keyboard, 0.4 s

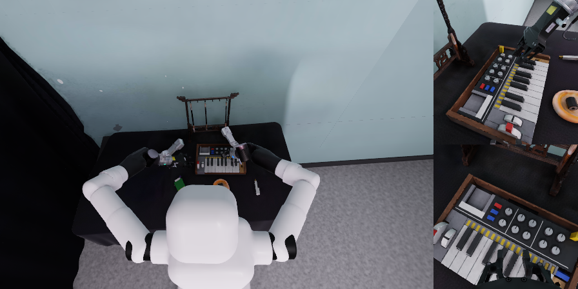R 40 1142 719, -32 80 50, 88 6 46, 29. L -170 1147 675, 71 62 32, 38 3 -92, 30. Camera 1257, -1 82 57, 100 1 0

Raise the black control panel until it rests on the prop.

R> d32 f8 w27 k3 e10 l2 L> a9 r5 s2 k1 q11 j1
